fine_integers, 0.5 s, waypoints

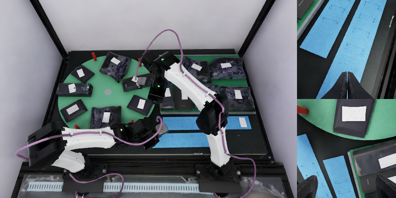R 305 -21 189, 3 12 -99, 98 -22 0, 67. L 144 -35 100, 28 -64 -72, -92 -39 0, 0. Camera -166 -7 965, 51 2 -86, 2 -100 -2
30514,-2131,18862,-23899,-19136,-1443,6701,14435,-3493,9997,21529,-14219,8772,0

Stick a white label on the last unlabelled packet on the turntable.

done
